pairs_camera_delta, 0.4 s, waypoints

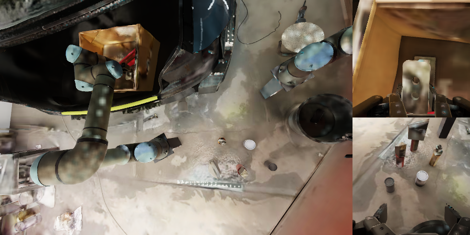R 829 151 740, -33 25 91, -43 -90 10, 87. L -294 -283 912, 52 -1 85, -85 7 52, 40. Camera 1444, -27 -9 -96

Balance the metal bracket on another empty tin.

R: position x=+0 y=+0 z=+0 grip=+1 | L: position x=-2 y=-1 z=-7 rotation rx=+0.1 ry=+0.2 rz=+0.3 grip=-40
